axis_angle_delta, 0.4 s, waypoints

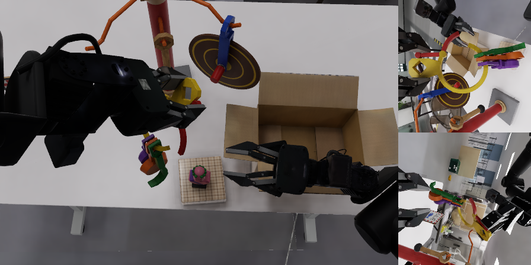R 364 -5 228, 4 100 1, 96 -4 29, 33. L 407 76 371, 43 -60 -68, 84 54 6, 45. Camera 137 33 861, 40 4 -91, 9 -100 0

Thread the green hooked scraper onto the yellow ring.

right position: 0.0 0.0 0.0; rotation: -0.65 0.67 0.37 0.1; gripper: 3.3
left position: -0.3 6.1 1.2; rotation: -0.68 -0.58 0.46 17.1; gripper: 0.0
